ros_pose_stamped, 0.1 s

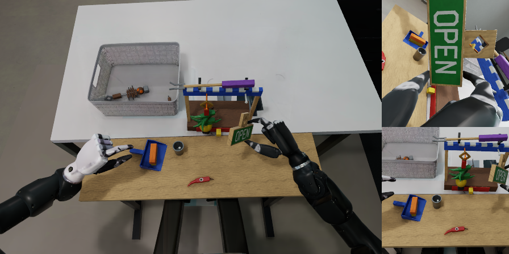R 447 -162 218, 36 89 -29, 77 -11 62, 45, tips 2 83 169, 2 145 186, -10 96 122, -27 101 119, -48 106 117. L 394 169 250, 28 -91 -32, 16 -29 94, 44, tips -5 95 166, -3 156 173, 7 109 114, 24 112 115, 42 111 114. Camera 146 -12 862, 45 2 -89, -4 -100 -4
right_pose: {position: {x: 0.4472, y: -0.1619, z: 0.2181}, orientation: {x: -0.469, y: -0.651, z: -0.580, w: 0.140}}
right_gripper: {position: 0.0454}
right_thumb: {thumb_x: 0.0023, thumb_y: 0.0834, thumb_z: 0.1687}
right_index: {index_x: 0.0020, index_y: 0.1454, index_z: 0.1863}
right_middle: {middle_x: -0.0104, middle_y: 0.0959, middle_z: 0.1216}
right_ring: {ring_x: -0.0273, ring_y: 0.1012, ring_z: 0.1194}
right_little: {little_x: -0.0479, little_y: 0.1057, little_z: 0.1172}
left_pose: {position: {x: 0.3943, y: 0.1695, z: 0.2499}, orientation: {x: 0.799, y: 0.146, z: 0.066, w: 0.579}}
left_gripper: {position: 0.0439}
left_thumb: {thumb_x: -0.0047, thumb_y: 0.0953, thumb_z: 0.1657}
left_index: {index_x: -0.0034, index_y: 0.1559, index_z: 0.1732}
left_middle: {middle_x: 0.0066, middle_y: 0.1094, middle_z: 0.1141}
left_ring: {ring_x: 0.0243, ring_y: 0.1122, ring_z: 0.1152}
left_little: {little_x: 0.0423, little_y: 0.1108, little_z: 0.1138}

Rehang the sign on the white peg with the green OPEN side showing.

right_pose: {position: {x: 0.4531, y: -0.1669, z: 0.2118}, orientation: {x: -0.483, y: -0.652, z: -0.581, w: 0.066}}
right_gripper: {position: 0.0000}
right_thumb: {thumb_x: 0.0023, thumb_y: 0.0833, thumb_z: 0.1688}
right_ring: {ring_x: -0.0272, ring_y: 0.1012, ring_z: 0.1193}
left_gripper: {position: 0.0479}
left_thumb: {thumb_x: -0.0047, thumb_y: 0.0955, thumb_z: 0.1657}
left_index: {index_x: -0.0034, index_y: 0.1558, index_z: 0.1732}
